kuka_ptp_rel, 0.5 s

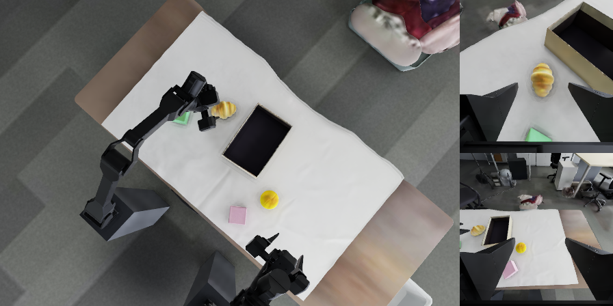R joints -1 69 75 -45 0 -1, 351 -253 366, 78 -1 -63, 0 -100 2, 86. L joints 4 133 100 -29 21 34, 548 228 97, 47 -33 -82, -57 -82 0, 86. Camera 347 -40 1464, 8 8 -99, 68 -74 0

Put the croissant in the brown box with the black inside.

L: PTP_REL {A1 -2.42, A2 7.61, A3 1.49, A4 7.74, A5 -1.64, A6 -3.33}
